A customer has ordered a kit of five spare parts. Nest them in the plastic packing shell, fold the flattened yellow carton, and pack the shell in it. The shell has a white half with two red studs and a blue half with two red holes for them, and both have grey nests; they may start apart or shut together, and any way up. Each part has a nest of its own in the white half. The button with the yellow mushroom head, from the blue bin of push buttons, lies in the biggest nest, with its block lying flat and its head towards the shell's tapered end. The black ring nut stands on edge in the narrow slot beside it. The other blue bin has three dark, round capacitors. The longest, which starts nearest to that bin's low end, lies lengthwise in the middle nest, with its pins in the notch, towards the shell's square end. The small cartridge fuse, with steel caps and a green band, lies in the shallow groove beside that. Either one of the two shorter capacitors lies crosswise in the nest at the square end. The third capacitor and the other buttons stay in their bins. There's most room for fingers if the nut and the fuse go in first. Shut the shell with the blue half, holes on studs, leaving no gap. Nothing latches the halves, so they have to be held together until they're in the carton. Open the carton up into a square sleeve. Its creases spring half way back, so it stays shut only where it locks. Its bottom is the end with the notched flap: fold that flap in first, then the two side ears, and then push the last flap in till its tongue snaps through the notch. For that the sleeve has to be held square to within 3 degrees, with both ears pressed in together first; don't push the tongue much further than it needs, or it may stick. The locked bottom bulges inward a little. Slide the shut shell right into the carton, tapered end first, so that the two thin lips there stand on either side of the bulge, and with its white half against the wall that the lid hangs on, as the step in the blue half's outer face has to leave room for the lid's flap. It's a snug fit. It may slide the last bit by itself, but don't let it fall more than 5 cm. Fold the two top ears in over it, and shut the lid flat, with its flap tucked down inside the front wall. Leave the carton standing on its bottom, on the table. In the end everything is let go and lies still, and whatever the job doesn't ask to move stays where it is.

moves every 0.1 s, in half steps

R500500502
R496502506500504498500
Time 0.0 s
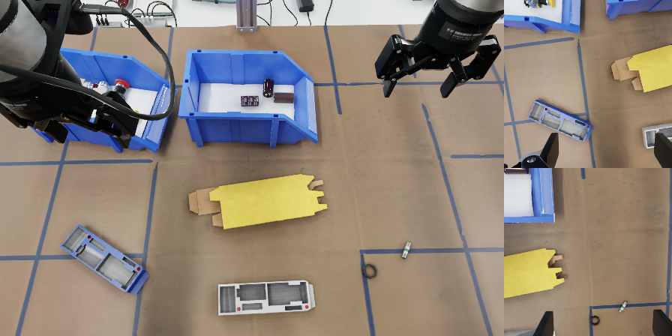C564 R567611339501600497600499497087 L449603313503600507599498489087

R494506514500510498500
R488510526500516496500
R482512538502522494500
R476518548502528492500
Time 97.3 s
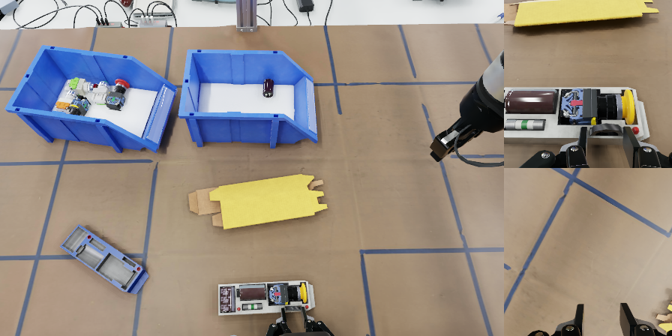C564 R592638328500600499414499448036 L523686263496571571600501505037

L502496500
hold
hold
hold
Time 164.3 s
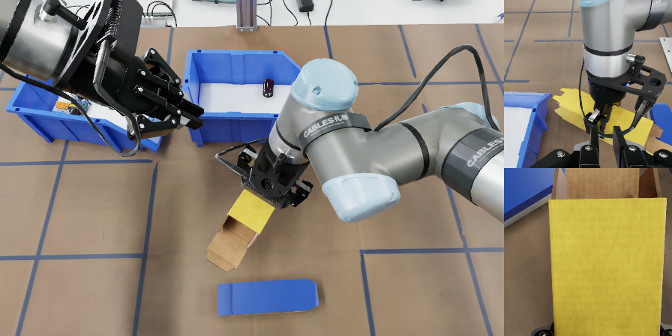C564 R508658315477597494414482547068 L484601321570571501502500400018

R502432456514442520490
R502446464512452516490
R502460472508466512490
R502474482506478508490
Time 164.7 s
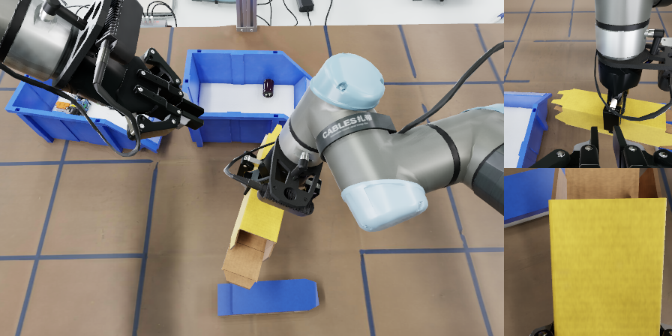C564 R508651310471595493407474527068 L484601321570571501502500400018

R500486490504488504490
R500492494502494502490
R500496498
hold
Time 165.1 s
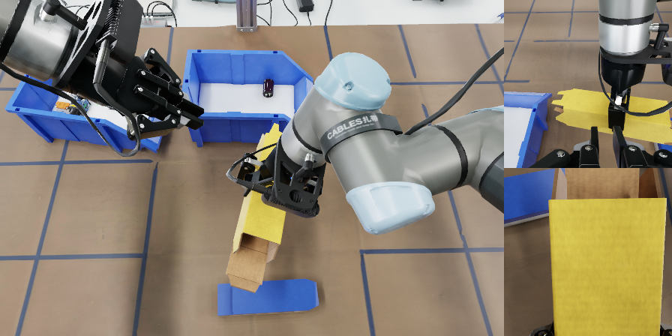C564 R508650309470595493407472523068 L484601321570571501502500400018

hold
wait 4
R500500502502496502490
R500500502502490504490
R498502504506482506490
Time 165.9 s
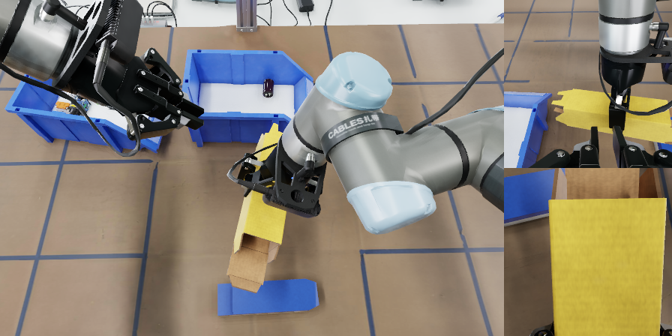C564 R508649309470595493407472521068 L484601321570571501502500400018

R498502504508474508490
R498504506510468512490
R498504508512460514490
R496504508516454516490
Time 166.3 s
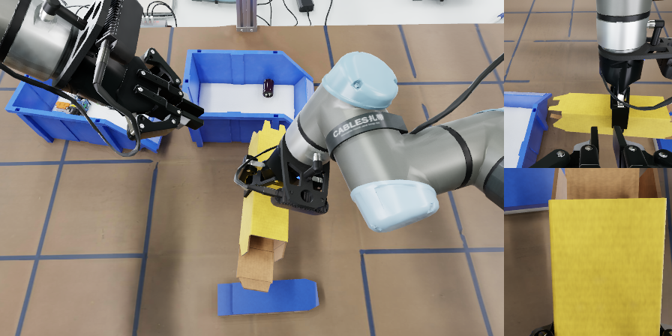C564 R508649310467594493406468511068 L484601321570571501502500400018

R496504510518448518490
R496506512522444520490
R496504512526440522490
R498504514528436524490
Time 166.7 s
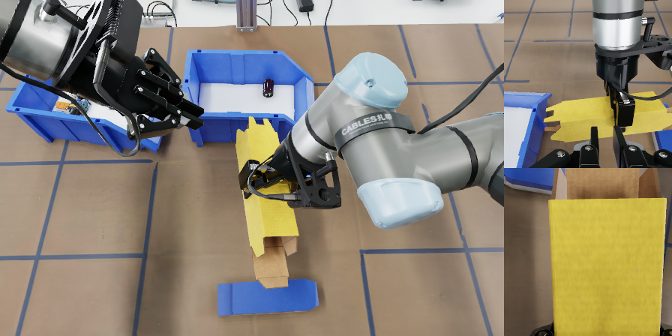C564 R507650312460591493410460484068 L484601321570571501502500400018

R498504516532434524490
R498502516534432526490
R498502518538432526490
R498500518540430526490
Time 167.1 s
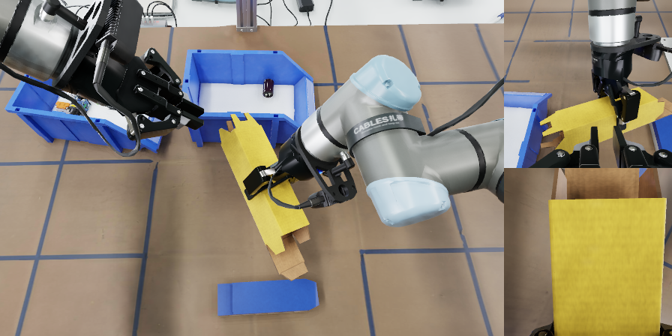C564 R507650314453588493424455454068 L484601322570571501502500400018

R498498520542430526490
R500498520546432526490
R500496520546434526490
R500496520548436526490
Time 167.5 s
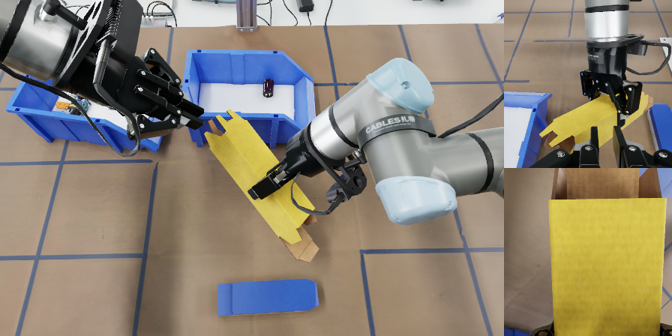C564 R507649316446584494443458430068 L484601322570571501502500400018

R500494520548438526490
R502494520550440524490
R502494518548444522490
R502492518548448520490
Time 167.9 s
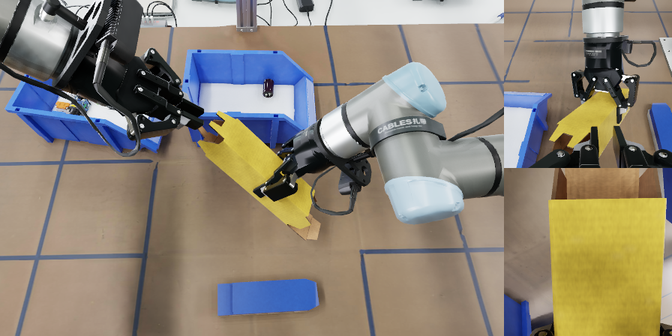C564 R507648319438578496471472409068 L484601321570571501502500400018

R504492516546452518490
R504494516542456518490
R504494514540462516490
R502494512534466514490
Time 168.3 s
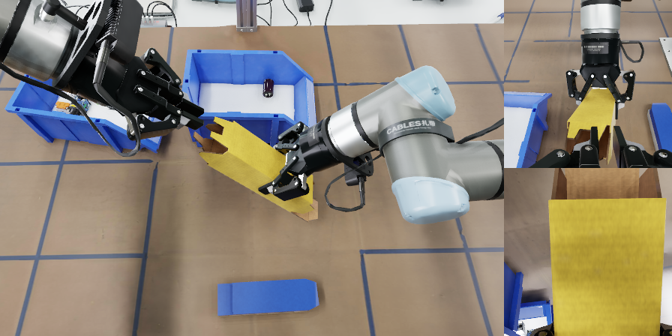C564 R507647321433574498490488401068 L484601321570571501502500400018

R502496510530472510490
R502496508524478508490
R502498504516484506490
R502500502510490504490
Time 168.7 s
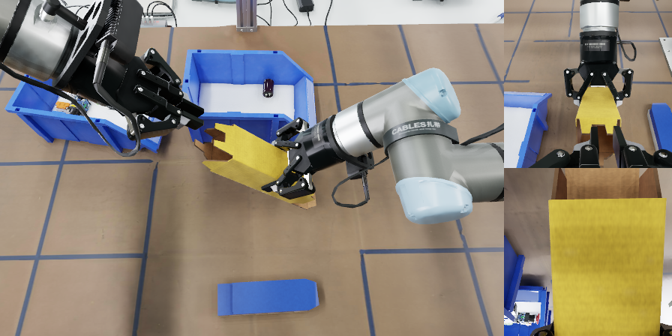C564 R508646322430572499500499400068 L484601321570571501502500400018

R500502500506496502490
hold
hold
hold
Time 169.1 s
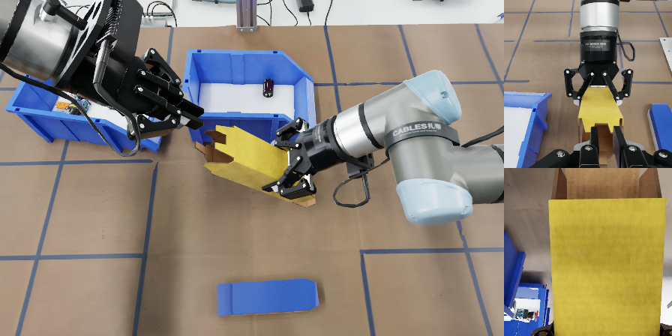C564 R508646322430571499502501400068 L484601321570571501502500400018

hold
hold
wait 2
L508508500
L516516500
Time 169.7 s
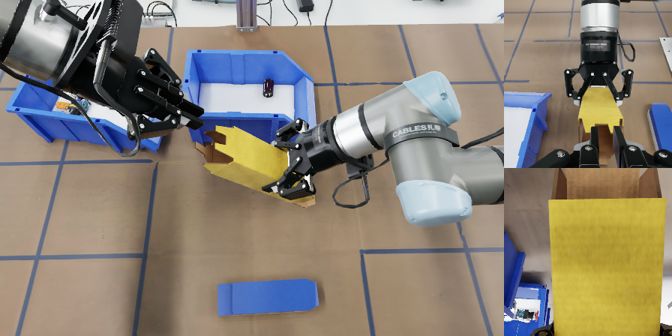C564 R508647322430571499501500400068 L484602321570571501502500400018

L524522500
L530528500
L534530500500498498500
L534530500
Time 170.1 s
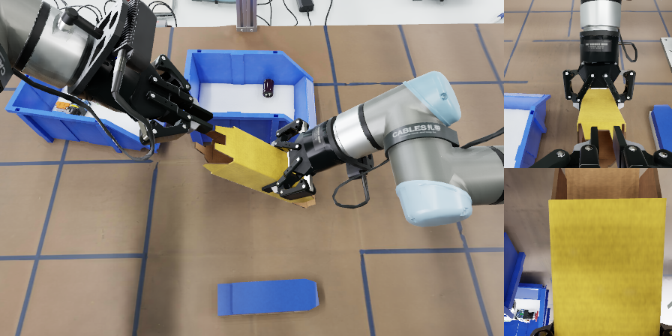C564 R508647322430571499501500400068 L488605321571571501502500400018

L532532500
L532536500
L530538502
L524532502
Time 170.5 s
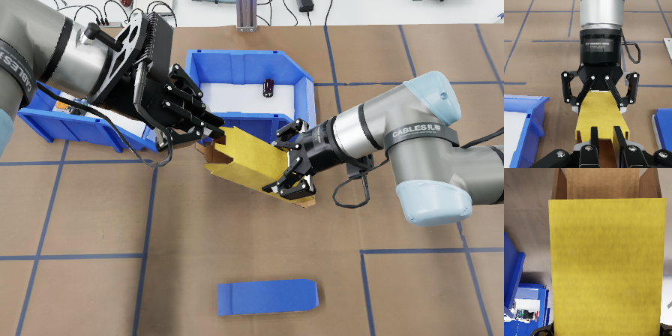C564 R508647322430571499502500400068 L491609322571570502503500400018

L518534500
L512534500
L504538500
L498542500
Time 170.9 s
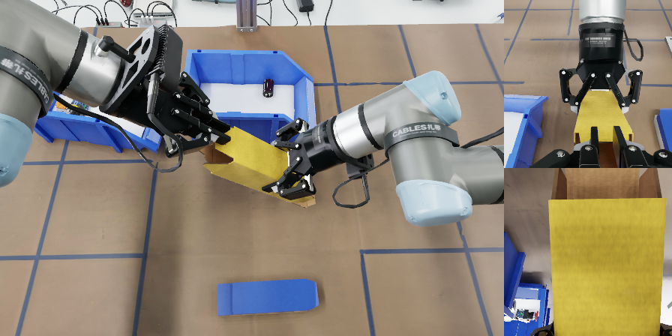C564 R508647322430571499502500400068 L493613322571570502503500400018

L494546500
L492544500
L498546500
L504546500
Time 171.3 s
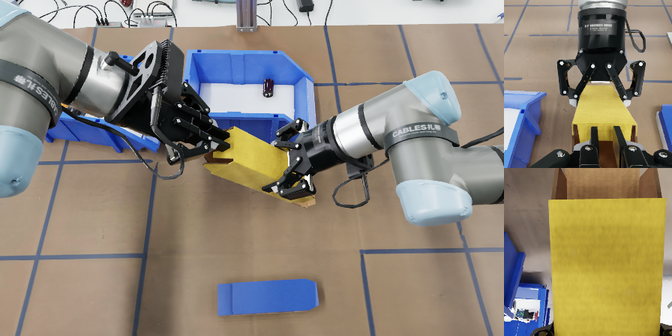C564 R508647322430571499502500400068 L492618321571570502503499400018

L510544500
L514542500
L504524500
L490506500
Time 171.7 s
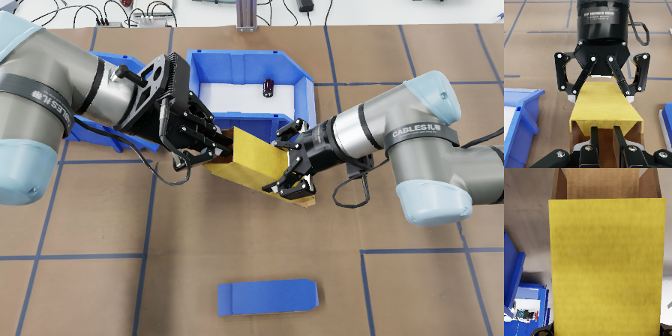C564 R508647322430571499502500400068 L493623322571570502503500400018

L478490500
L476484500
L472476500
L470472500
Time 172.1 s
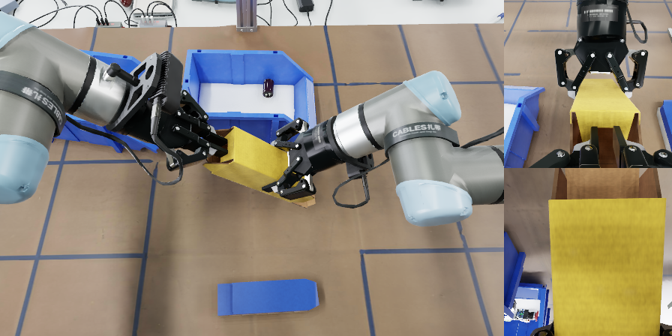C564 R508647322430571499502500400068 L491622321571570501503499400018

L466470500
L472476500502500500540
L480482502502500500540
L488488502502500500540
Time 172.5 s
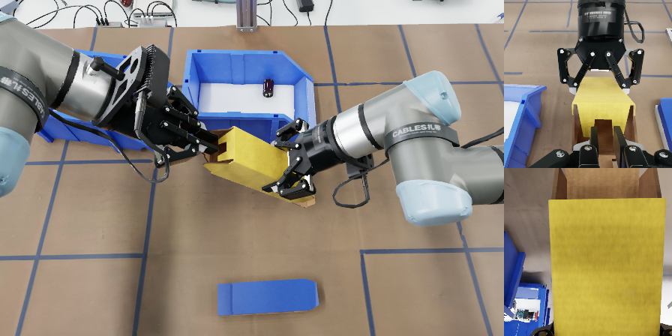C564 R508646322430571499502500400068 L488619321571570501503499400026

L494492502500500500540
L498494502500500500540
L498496502500500500531
L500498502500500500522
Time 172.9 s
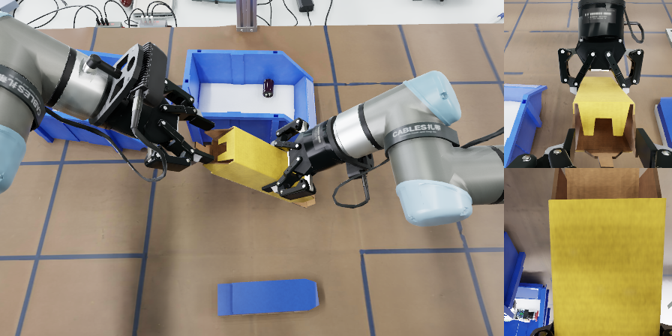C564 R508646322430571499502500400068 L487619321571570501503499400059

L500498500500500500521
L500500500500500500507
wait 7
L506510500
L512520500
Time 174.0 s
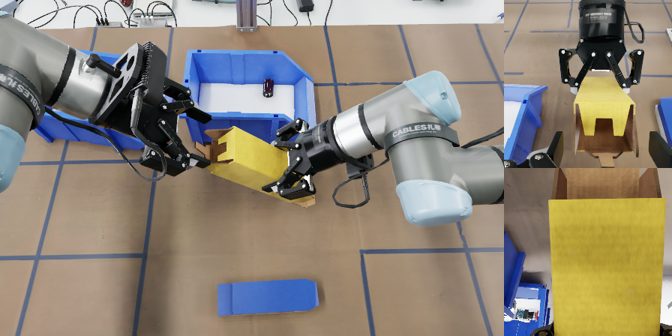C564 R508646322430571499502500400068 L487619321571570502503500400080

L518528500
L520532500
L516526500500500500460
L512518500500500500460
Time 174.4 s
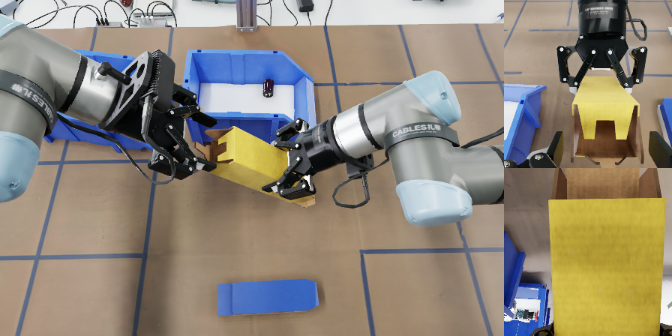C564 R508646322430571499502500400068 L489622322571570502503500400080

L508510500500500500460
L504506500
L502504500500500500460
L502502498500500500467
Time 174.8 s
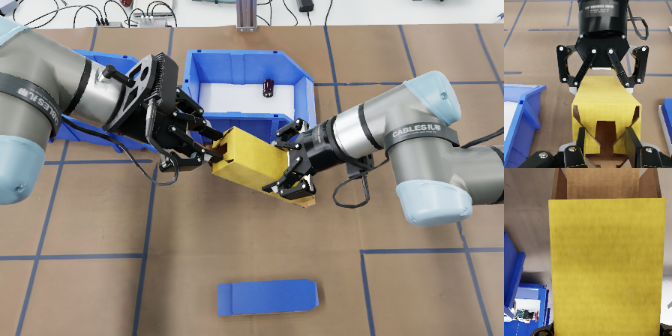C564 R508647322430571499502500400068 L490623322571570502503500400040

L502502498500500500476
L500500498500500500476
L500500500500500500491
hold
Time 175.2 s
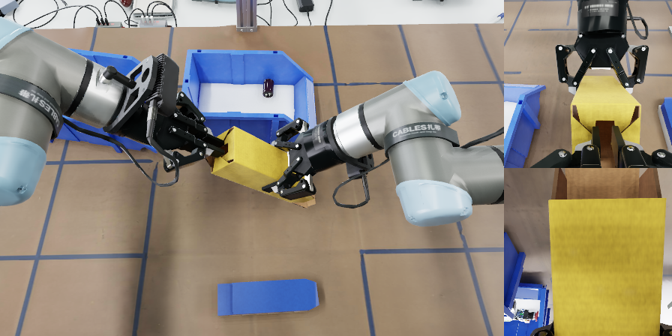C564 R508647322430571499502500400068 L490623321571570502503500400015

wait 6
L504502500
L508506500
L510510500
L514514500
L504504498
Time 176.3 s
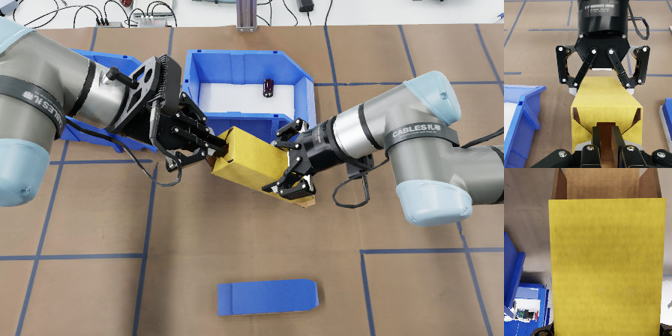C564 R508647322430571499502500400068 L491624322571570502503500400015

L492492498
L482482498
L474474498
L470468500
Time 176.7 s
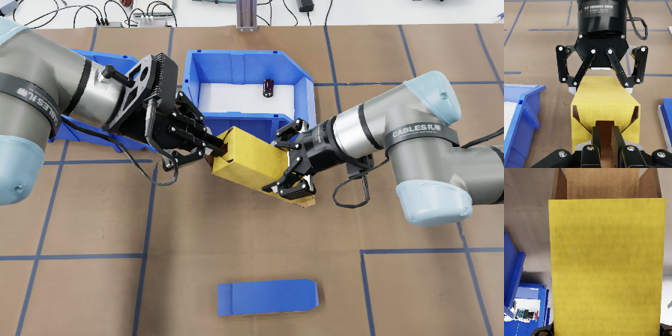C564 R508647322430571499502500400068 L489622321571570502503500400015

L468466500
L466464500
L466464498
L472470498
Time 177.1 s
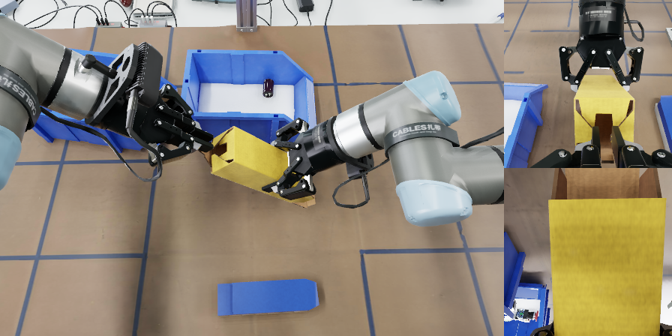C564 R508647322430571499502500400068 L485618321571570502503500400015

L476478498500500500486
L482484498500500500486
L484490500500500500486
L486492500
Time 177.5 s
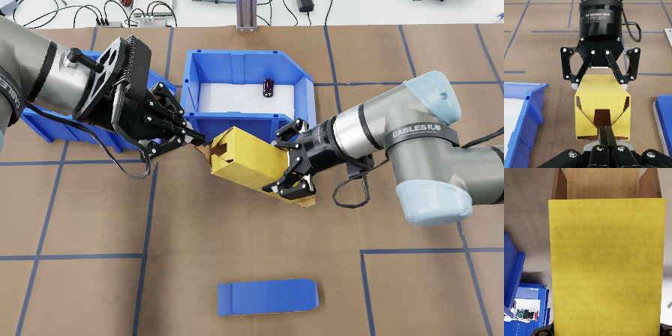C564 R508647322430571499502500400068 L483616321571570502503500400002

L488494500
L490496500
L492496500
L492496500
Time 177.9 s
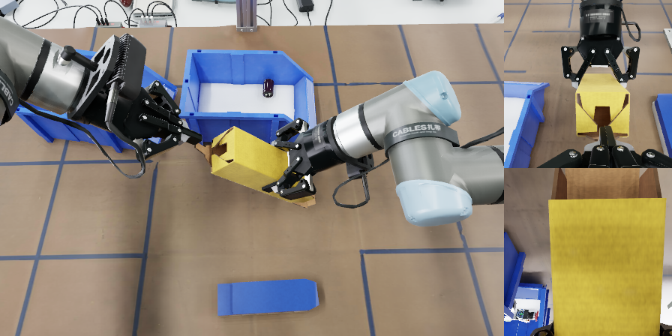C564 R508647322430571499502500400068 L482615321571570502503500400001

L492496500
L492496500
L492498500
L492498500
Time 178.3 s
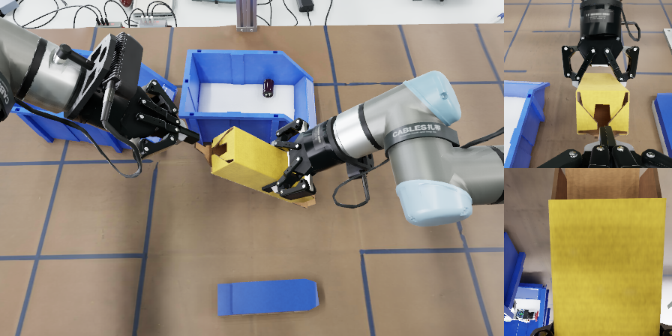C564 R508647322430571499502500400068 L481615321571570502503500400001

L492498500
L492498500
L490496498
L492498498
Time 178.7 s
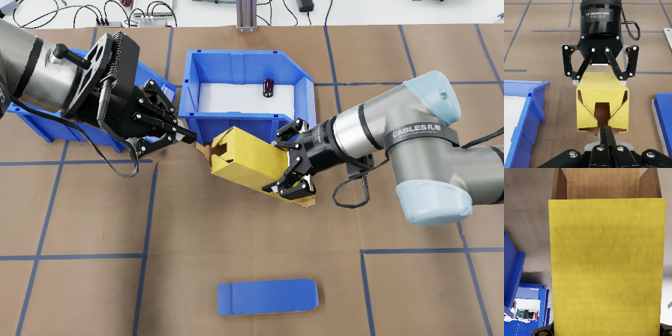C564 R508647322430571499502500400068 L480614321571570502503500400001

L494498498
hold
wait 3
L492510500
L486518500
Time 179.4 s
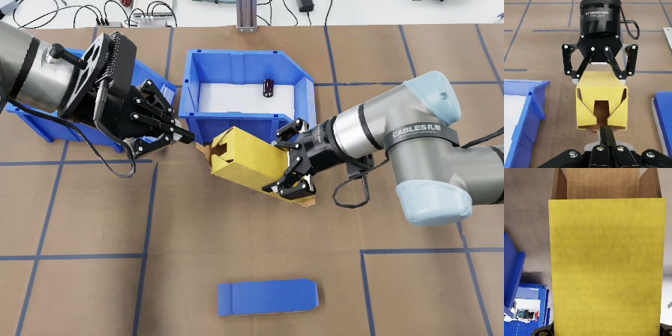C564 R508647322430571499502500400068 L479614321571570502503500400001

L478528500
L474536498
L474536498
L484534500
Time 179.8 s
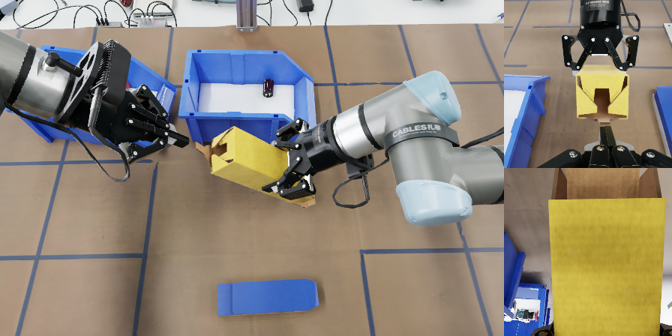C564 R508647322430571499502500400068 L476618321571570502503500400001

L492532500
L506534500
L518534500
L518528500
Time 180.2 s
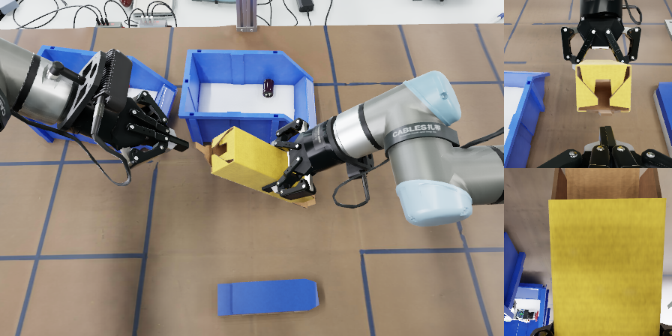C564 R508647322430571499502500400068 L476621321571570502503500400001

L524520500
L528512500
L534502500
L540496500
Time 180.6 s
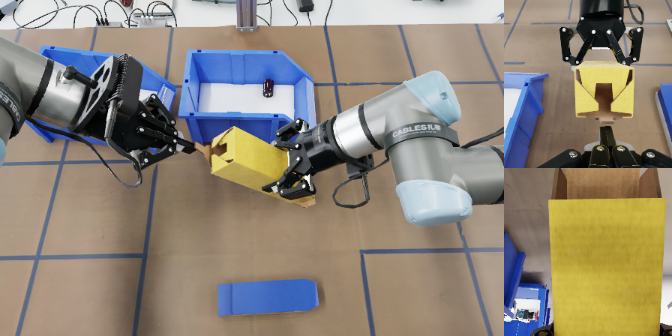C564 R508647322430571499502500400068 L479623321571570502503500400001

L544490500
L540488500
L540488502
L540490502
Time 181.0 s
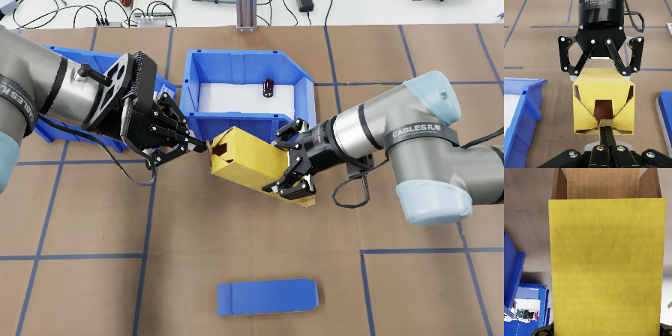C564 R508647322430571499502500400068 L484622321571570502503500400001

L544496502
L546500502
L544502502
L536506500
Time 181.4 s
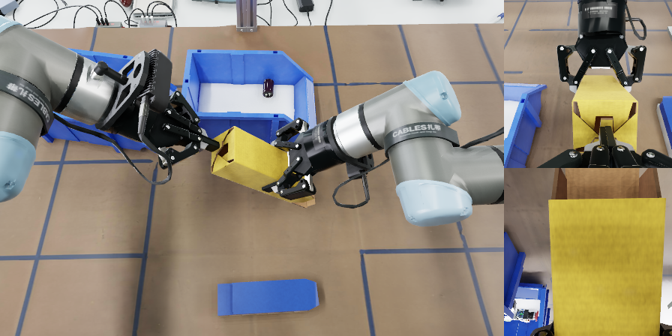C564 R508647322430571499502500400068 L489621321571570502503500400001

L528508500
L522510500
L518512500
L516514500
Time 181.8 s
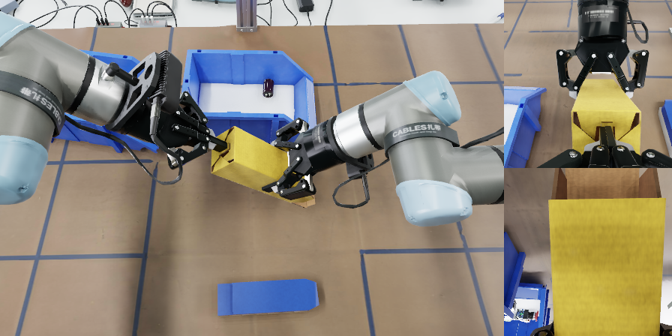C564 R508647322430571499502500400068 L491622322571570502503500400001

L514514500
L514516498
L514516498
L512512498
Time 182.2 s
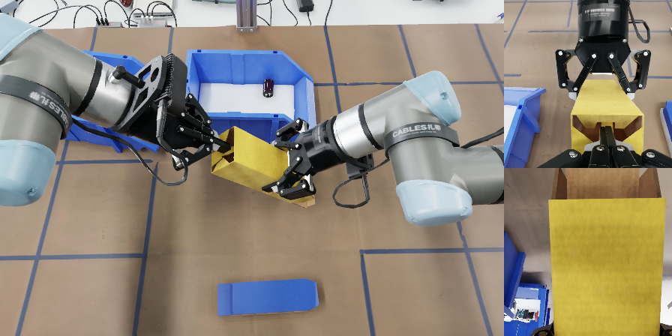C564 R508647322430571499502500400068 L493623322571570502503500400001

L508510498
L506506498
L504504498
L494496498
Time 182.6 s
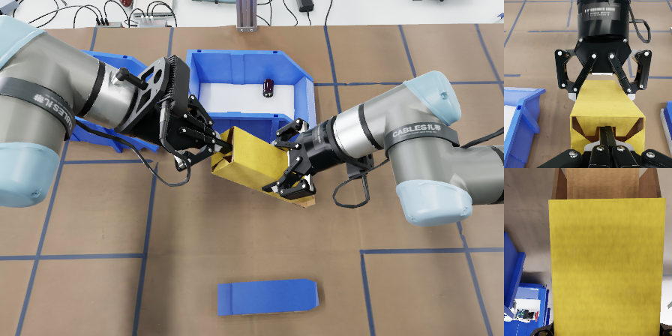C564 R508647322430571499502500400068 L493624322571570502503500400001

L484488498
L476480498
L468472500
L470474500
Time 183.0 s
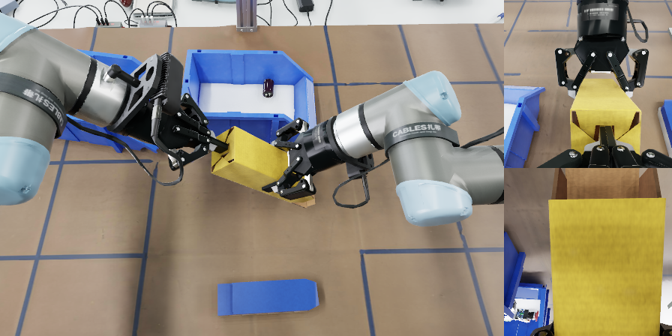C564 R508647322430571499502500400068 L491622321571570502503499400001

L468472500500500502540
L466472500500500502540
L464472498500500502540
L460472498500500502540
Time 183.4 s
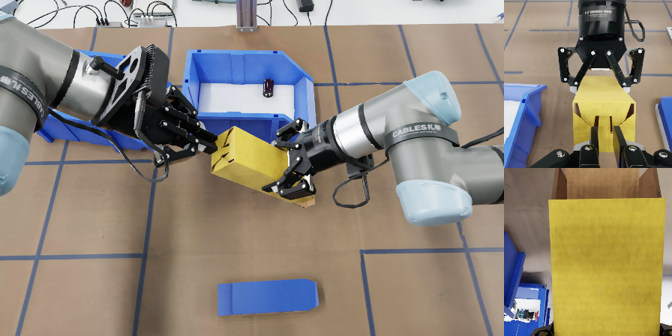C564 R508647322430571499502500400068 L487619321571571501503499400025

L468478498500500500540
L478484500500500500540
L486490500500500500540
L494494500500500500540
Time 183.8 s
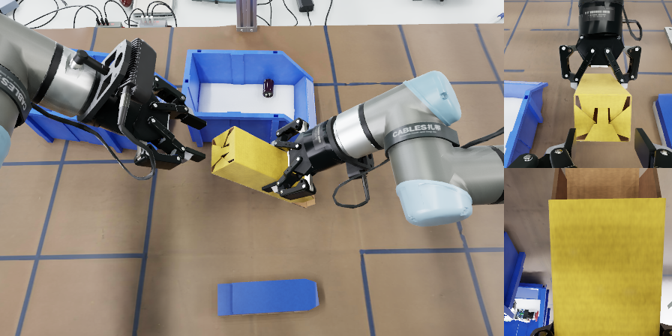C564 R508647322430571499502500400068 L484617321571571501503499400065

L496496500500500500527
L498498500500500500512
hold
hold
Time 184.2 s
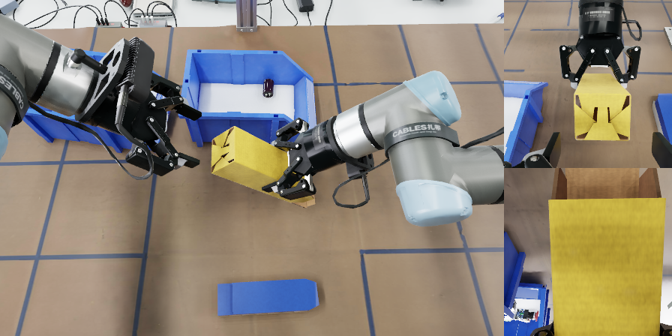C564 R508647322430571499502500400068 L483617321571571501503499400084

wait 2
R502500500
R504502502496502498490
R506508502492506498490
R510512504488512494490
R516518506482518492490
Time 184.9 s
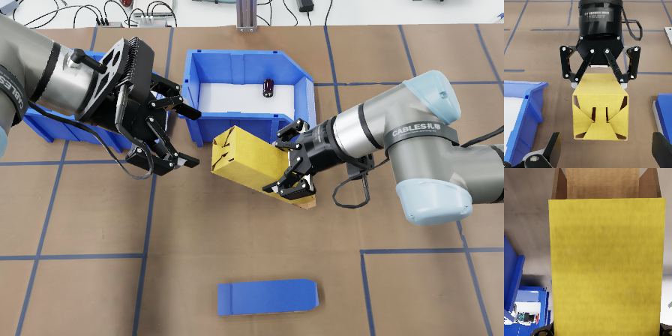C564 R508647322430572499499498400068 L483617321571571501503499400084

R522524508478526490490
R526530508474532488490
R530534510470538486490
R534540510466542484490
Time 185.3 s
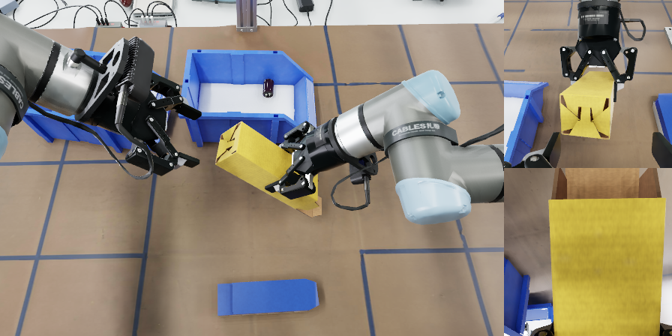C564 R511650323434575499487488402068 L483616321571571501503499400084

R540544508462548482490
R544548508458552480490
R548550510456558480490
R552552510456564478490
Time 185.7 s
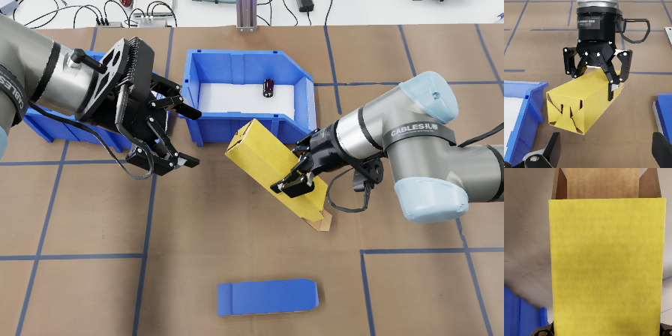C564 R516656324440580500465473410068 L483616321571571501503499400084

R556554510454568476490
R558556510454572476490
R562556510454576474490
R564556510456580474490
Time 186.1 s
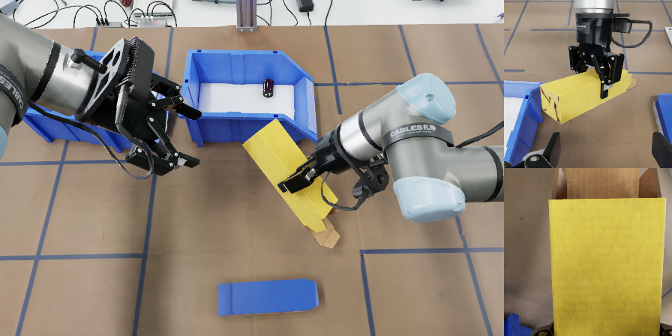C564 R523662325448586500438463431068 L483617321571571501503499400084

R566556510456582474490
R568554510458586474490
R570554508460588472490
R572552508462590472490
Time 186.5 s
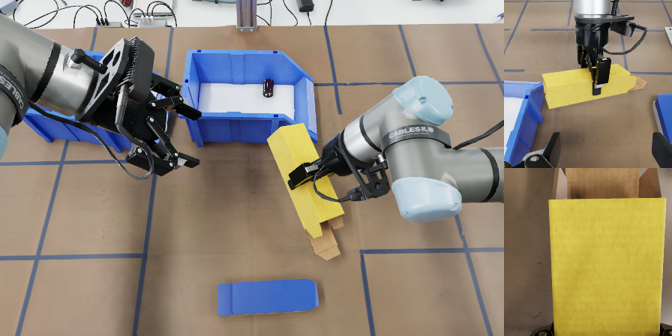C564 R530668326458591501415461464068 L483617321571571501503499400084

R572550508464590472490
R574548506466590472490
R574546506468590474490
R572544506472590474490
